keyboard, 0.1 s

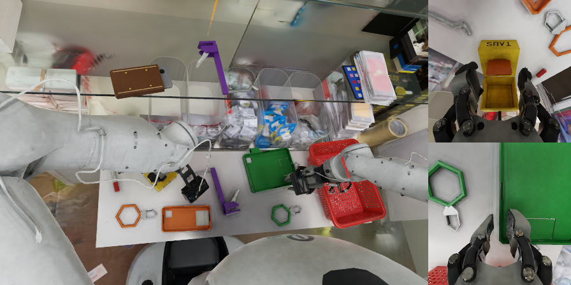R 459 833 190, -48 87 -12, -23 0 97, 22. L 22 770 192, -1 100 0, -71 -1 -70, 62. Camera 855, 20 91 36, 98 -22 0

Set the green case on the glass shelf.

R> x5 L> a1
